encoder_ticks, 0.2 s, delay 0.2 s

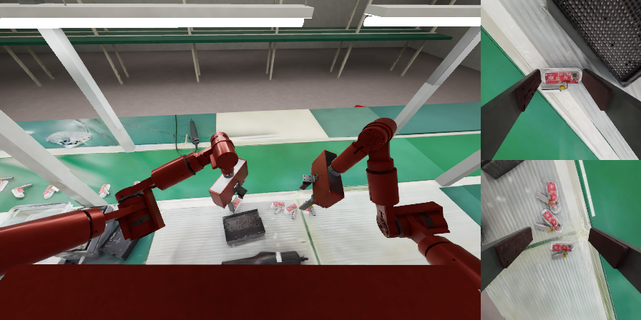R joints 147 -77 -107 -93 50 132 -35, 417 -236 81, 6 22 -97, 97 -26 0, 80. L joints -134 -112 152 -71 -38 102 48, 423 11 23, -8 -14 -99, -86 51 0, 58. Torso joints 589. Base. Head 0 48. Camera 111 0 612, 68 -1 -74, 0 -100 1
3721,1166,825,985,2613,3555,1646,80,527,772,3780,1241,1621,3211,2590,58,589,0,0,2048,2048,2594

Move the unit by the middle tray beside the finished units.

3721,1166,825,985,2613,3555,1646,80,475,802,3762,1172,1556,3268,2557,80,589,0,0,2048,2048,2594
